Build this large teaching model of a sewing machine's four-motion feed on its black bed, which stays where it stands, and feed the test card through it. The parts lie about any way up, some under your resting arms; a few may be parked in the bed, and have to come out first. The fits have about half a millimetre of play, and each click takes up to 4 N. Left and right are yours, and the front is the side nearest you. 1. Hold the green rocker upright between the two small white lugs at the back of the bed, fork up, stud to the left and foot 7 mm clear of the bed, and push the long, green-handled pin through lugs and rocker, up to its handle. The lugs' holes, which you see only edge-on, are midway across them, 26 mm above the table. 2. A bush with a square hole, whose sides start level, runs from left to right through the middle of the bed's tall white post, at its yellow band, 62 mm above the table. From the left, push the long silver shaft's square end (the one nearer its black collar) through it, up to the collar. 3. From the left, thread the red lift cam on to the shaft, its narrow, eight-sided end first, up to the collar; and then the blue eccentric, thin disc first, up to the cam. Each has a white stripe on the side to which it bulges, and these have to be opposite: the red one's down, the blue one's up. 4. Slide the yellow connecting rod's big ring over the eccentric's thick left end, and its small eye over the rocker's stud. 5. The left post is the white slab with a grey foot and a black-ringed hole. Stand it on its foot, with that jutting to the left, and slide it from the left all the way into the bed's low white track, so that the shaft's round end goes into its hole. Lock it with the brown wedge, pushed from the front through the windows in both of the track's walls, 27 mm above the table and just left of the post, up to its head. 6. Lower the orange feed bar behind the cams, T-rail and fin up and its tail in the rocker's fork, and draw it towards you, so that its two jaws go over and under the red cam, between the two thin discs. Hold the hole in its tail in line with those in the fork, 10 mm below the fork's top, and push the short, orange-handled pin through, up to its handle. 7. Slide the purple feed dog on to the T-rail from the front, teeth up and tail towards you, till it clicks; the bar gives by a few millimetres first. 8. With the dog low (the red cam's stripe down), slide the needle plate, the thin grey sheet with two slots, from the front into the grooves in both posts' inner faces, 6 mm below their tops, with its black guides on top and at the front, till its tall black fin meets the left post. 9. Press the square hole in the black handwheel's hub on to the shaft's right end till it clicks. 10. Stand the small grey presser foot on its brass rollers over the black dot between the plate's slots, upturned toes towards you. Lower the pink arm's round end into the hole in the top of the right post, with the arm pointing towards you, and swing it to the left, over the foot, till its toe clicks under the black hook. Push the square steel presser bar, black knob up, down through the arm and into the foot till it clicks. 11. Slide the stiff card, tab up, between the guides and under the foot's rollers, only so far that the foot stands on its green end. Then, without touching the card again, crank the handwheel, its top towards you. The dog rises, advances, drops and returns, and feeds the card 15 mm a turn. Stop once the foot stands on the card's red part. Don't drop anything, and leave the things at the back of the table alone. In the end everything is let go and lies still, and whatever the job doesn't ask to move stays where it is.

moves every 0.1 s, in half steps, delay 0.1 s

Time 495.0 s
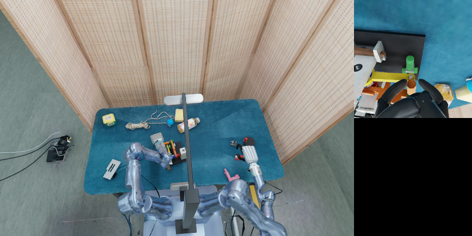C557 R592803382426560532495448586026e602763266 L470830408547587513466504594003e444741356

L502506499528498510506
L502504499516500505500
hold
hold
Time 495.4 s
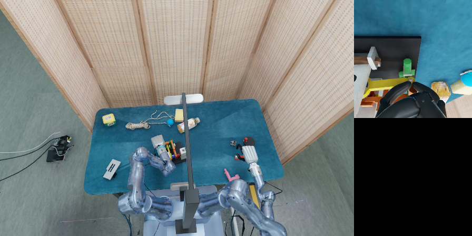C557 R592803382426560532495448586026e602763266 L470831408544587524465492593003e448748354

hold
L501498502
L504498503
L506498503
L508500502
L506502499
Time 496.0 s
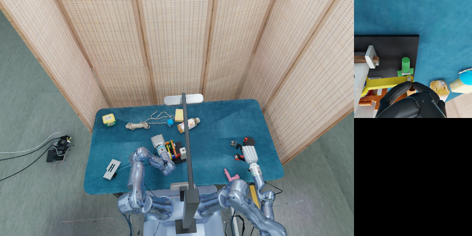C557 R592803382426560532495448586026e602763266 L470830409544586525465491593003e449748354

L505502497
L505502497
L503502498
L503502498
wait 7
L503500501
L505500502
L505500502
